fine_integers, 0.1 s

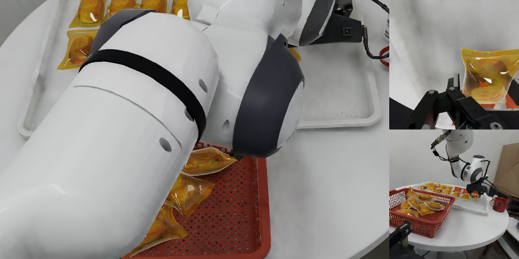R 849 -164 29, 46 -1 -89, -11 99 -7, 63. Camera -97 -209 855, 61 21 -76, 19 -97 -12
84901,-16385,2885,-1753,26609,-534,6295

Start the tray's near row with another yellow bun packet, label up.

82382,-15790,6832,-1279,26835,-47,6274
